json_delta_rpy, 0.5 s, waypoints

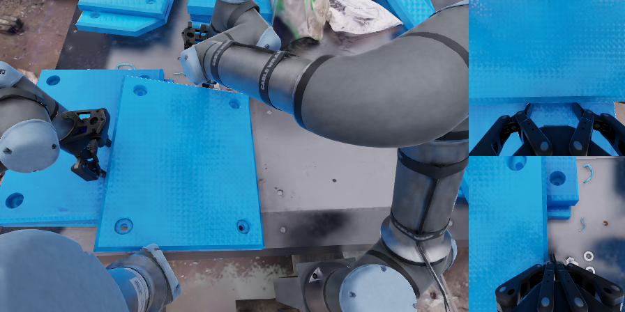R 633 3 67, -3 26 -97, 100 -5 -4, 0. L 374 268 89, -5 -26 -97, -100 4 4, 87. Camera 61 6 753, 41 -9 -91, -10 -99 5

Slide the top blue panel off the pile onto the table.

{"right": {"position": {"x": -5.5, "y": -38.7, "z": 1.6}, "rotation": {"roll": 0.1, "pitch": 0.0, "yaw": 0.1}}, "left": {"position": {"x": -6.1, "y": -40.0, "z": -0.6}, "rotation": {"roll": -0.2, "pitch": 0.1, "yaw": 0.1}, "grip": 1.00}}
